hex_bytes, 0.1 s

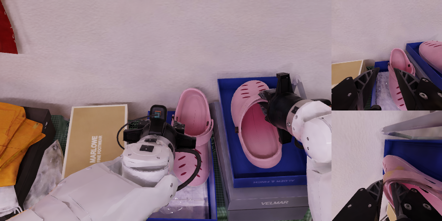R 212 648 551, -26 55 79, 12 83 -54, 15. L 1 684 505, 14 53 83, 99 -2 -15, 43. Camera 861, 0 78 62, 100 0 0

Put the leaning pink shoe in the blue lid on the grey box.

80080F808800800800FFF7E982082C800800800839
